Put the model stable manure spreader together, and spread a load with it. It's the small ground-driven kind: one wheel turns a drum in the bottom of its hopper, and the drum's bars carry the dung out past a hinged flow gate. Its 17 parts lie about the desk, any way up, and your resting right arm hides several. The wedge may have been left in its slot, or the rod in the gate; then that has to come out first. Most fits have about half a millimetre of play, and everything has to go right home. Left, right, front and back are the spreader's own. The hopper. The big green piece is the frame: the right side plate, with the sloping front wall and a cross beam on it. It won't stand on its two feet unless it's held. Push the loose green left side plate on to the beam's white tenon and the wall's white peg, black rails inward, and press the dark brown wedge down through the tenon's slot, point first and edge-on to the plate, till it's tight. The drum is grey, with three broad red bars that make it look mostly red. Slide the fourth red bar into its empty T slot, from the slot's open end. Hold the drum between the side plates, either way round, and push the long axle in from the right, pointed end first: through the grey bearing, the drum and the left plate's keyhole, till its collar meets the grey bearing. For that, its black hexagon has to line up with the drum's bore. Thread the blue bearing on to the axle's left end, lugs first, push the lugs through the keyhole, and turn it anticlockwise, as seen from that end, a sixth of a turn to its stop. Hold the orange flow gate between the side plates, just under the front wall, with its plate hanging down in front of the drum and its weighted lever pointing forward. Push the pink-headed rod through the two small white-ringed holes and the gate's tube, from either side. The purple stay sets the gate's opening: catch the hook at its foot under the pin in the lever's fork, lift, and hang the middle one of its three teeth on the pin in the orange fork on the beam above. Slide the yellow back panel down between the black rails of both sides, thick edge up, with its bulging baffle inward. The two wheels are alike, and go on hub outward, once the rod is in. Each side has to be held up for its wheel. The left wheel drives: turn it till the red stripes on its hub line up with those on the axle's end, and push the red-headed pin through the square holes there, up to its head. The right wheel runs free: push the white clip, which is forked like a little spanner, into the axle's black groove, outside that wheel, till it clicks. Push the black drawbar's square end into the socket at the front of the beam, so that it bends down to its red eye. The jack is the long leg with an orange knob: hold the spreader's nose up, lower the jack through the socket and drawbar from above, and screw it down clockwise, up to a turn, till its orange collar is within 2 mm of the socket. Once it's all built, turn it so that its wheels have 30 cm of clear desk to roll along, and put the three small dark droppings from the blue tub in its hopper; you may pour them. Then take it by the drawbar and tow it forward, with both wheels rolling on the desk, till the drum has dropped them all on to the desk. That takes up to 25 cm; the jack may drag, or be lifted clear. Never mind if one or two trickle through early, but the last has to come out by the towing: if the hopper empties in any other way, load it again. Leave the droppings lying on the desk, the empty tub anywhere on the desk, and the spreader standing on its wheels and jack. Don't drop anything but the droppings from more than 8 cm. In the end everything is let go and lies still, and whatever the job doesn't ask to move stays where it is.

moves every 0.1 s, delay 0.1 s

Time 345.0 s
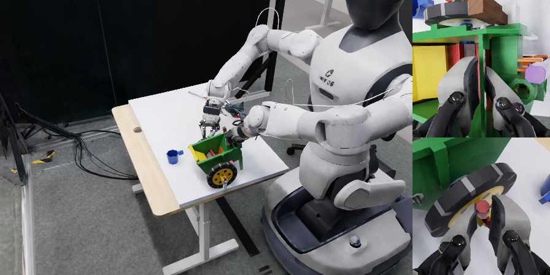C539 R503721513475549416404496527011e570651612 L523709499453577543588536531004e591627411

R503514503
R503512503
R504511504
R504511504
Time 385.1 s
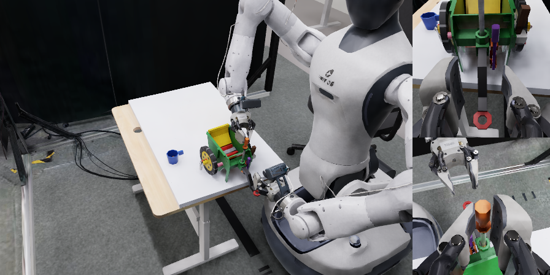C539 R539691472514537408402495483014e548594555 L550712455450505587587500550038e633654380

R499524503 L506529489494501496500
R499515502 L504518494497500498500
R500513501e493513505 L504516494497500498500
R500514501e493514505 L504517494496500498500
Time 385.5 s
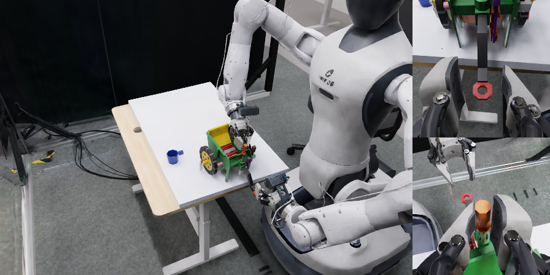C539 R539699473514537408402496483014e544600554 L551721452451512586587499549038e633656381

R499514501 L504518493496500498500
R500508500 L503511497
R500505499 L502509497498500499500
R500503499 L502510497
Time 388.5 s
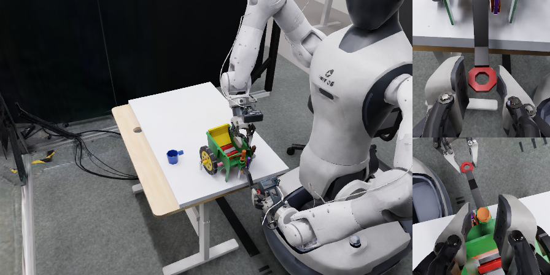C539 R539698474511572432401499483023e558583545 L549734456453522586588500548028e627661386

R498495503518500504500
R497495503517500503500e521489482
R496496504517500503500e519492482
R496497504518500504500
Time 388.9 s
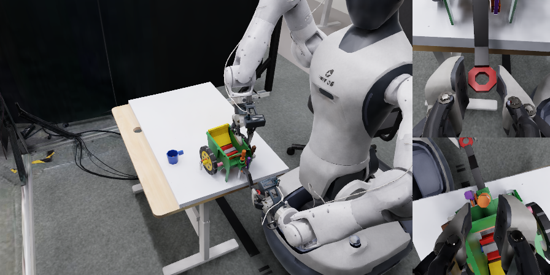C539 R538696476508588453401500484023e568577536 L549734456453522586588500548028e627661386

R496498504518499504500
R495498504518499503500e510501483
R495499505518500503500e503504487
R497499503517500503505 L500496499498499499490
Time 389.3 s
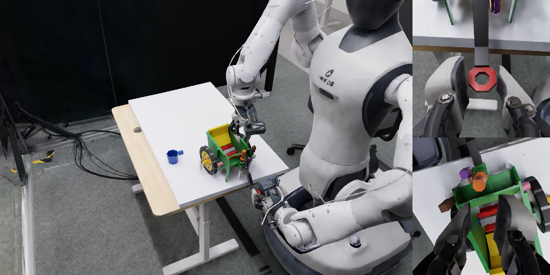C539 R536695479504598479401500484023e574576528 L549734456454522586588500548028e627660386

R497500504517500502505 L500492499497499498490
R497500502509478503500e484506506 L500489500497500498490
R499501500502455503500e467506529 L499487500497500499490
R505501496498448499500 L499487501497500499490
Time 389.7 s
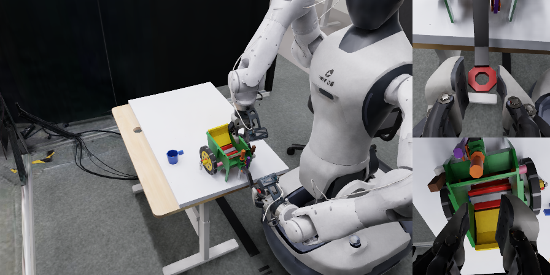C539 R534695481499600498407499463027e572578525 L549732456454528584588500548028e628657384

R506502496498446499500 L499487501497500498490
R505502498498449499500e461519538 L499487501498500499490
R505502498498454499500e464522535 L499488501498500499490
R505501498498461499500e472520527 L499490502
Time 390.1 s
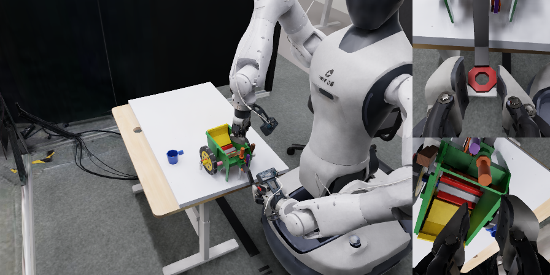C539 R534695481500600497452498412027e560583538 L549728456455534583588500548028e629653381

R506501498499464499500e477519522 L499490502499500500490
R505502498499465499500 L500490501498500499490
R505502498499467499500 L499489501
R505502499499459499500e503497498 L499492501
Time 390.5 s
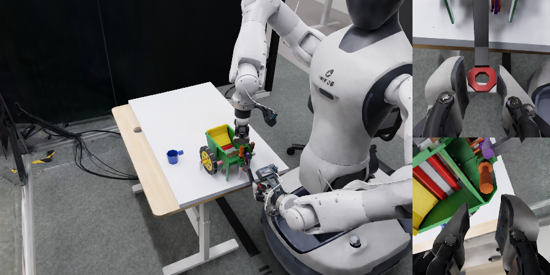C539 R534695480500600497506497400027e552589546 L549726456455537581588500548028e630650380

R504501499499451499500e511488491 L499495502
R499500505501449502500 L500497502
R499501504500450502500 L500497502
R500501503500450502500 L499497502
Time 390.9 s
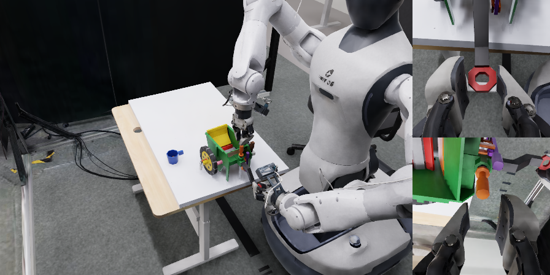C539 R535695479502600496571496430027e553588545 L549725455455538581588500548028e631650379

R501501503500449501500 L499497502
R501501502500449501500 L500497502
R500501502500450501500 L500497502
R501501501499472500500 L499497502
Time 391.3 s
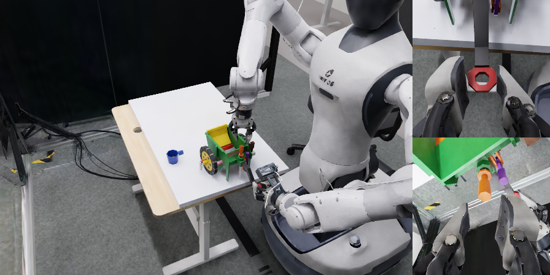C539 R535695480501600498600499501027e554587545 L549725455455538581588500548028e631650379

R502501500499494499500 L499497502
L500497502
L500497502
L499497502
L499497502
L500497502
L500497502
L499497502
L499497502
L500497502
L500497502
L499497502
R500508499 L499497502
R501514498501501500500 L500497502
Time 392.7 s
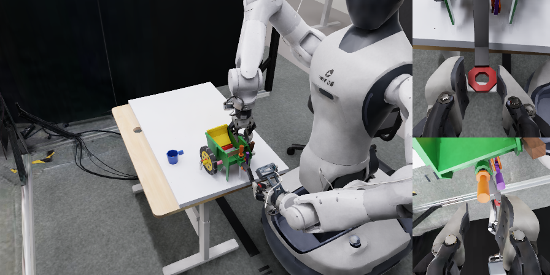C539 R536695479502600497599498516027e553588545 L549725456455537581588500548028e631650379

R501514500 L500497502
R500512500 L500497502
R499510500 L499497502
R499509500 L499497502
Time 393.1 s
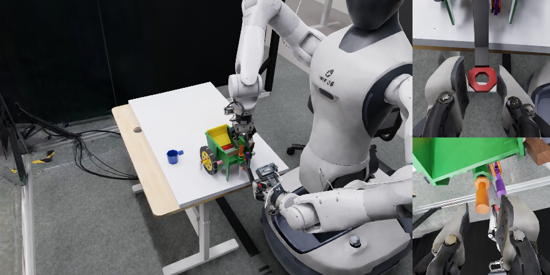C539 R536701479503600497599498515027e552590543 L549725456455537581588500548028e631650379

R499506501 L500498501
R499503501500500500473 L500498501
R499501501500500500473 L500498501
R499501501500500500486 L500498501
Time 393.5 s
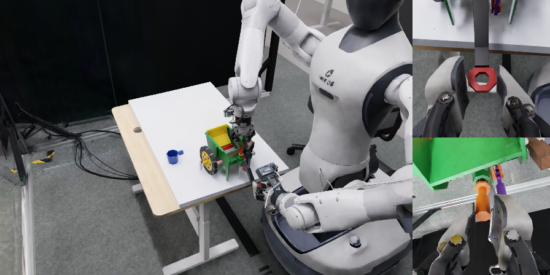C539 R536702479503600497599498515014e551591542 L549725456455537581588500548028e631650379

R499501501501500500487 L500498501
R500500501501501500487 L500498501
R500500501501501500487 L500498501
R499501501501523500490 L499498501
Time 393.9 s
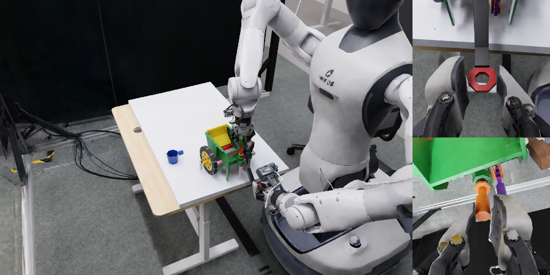C539 R536702479503600497599497515014e551591542 L549725456455537581588500548028e631650379

R499501501501546499490 L499499501
R500501502502553499490 L499499501
R500502502502553499490 L499499501
R500502501501553499490
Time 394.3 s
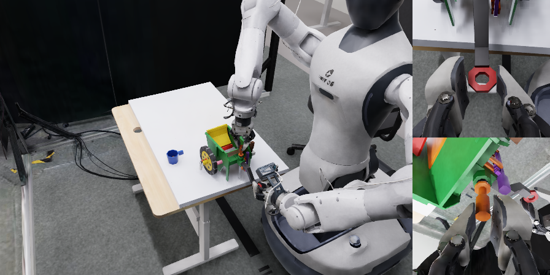C539 R536702479503600497587496451014e551591543 L549725456455537581588500548028e631650379

R501502501501553498490
R501502501501553498490
R501502500501552498490
R501502500501552498490e506493491
